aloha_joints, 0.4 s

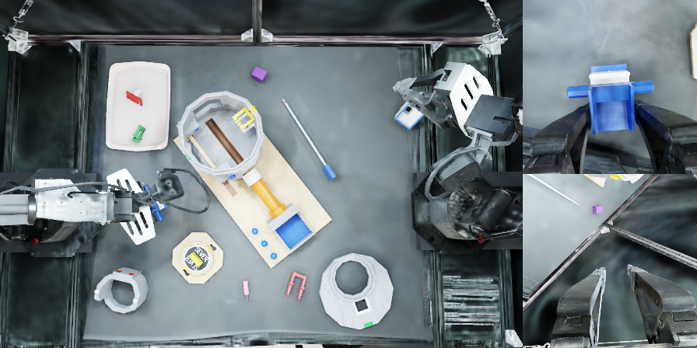R joints -37 -38 23 3 60 -103, 179 -220 350, 39 57 -72, 26 68 68, 24. L joints 3 -14 54 1 48 -23, 12 258 53, 1 -2 -100, -91 -42 0, 39. Camera 7 6 846, 10 -2 -99, 0 -100 2
[0.047, -0.253, 0.936, 0.017, 0.846, -0.404, 0.63, -0.653, -0.659, 0.399, 0.057, 1.056, -1.791, 0.39]

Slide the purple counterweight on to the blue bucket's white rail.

[0.076, -0.240, 0.951, -0.010, 0.763, 0.071, 0.00, -0.653, -0.659, 0.399, 0.057, 1.056, -1.791, 0.41]
